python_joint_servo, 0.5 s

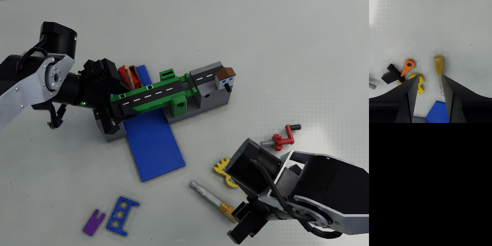R joints 43 75 41 -47 1 13, 166 -139 77, 11 10 -99, -50 87 3, 36. L joints -17 125 94 -38 34 56, 430 48 89, 10 -62 -78, 99 16 0, 54. Camera 109 2 636, 41 -9 -91, -22 -98 0
right.servo_j([0.755, 1.318, 0.716, -0.814, 0.009, 0.229])
right.gripper.move(0.036)
left.servo_j([-0.302, 2.188, 1.635, -0.664, 0.601, 0.981])
left.gripper.move(0.054)

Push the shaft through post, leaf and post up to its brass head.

right.servo_j([0.847, 1.359, 0.677, -0.712, 0.028, 0.183])
right.gripper.move(0.038)
left.gripper.move(0.014)
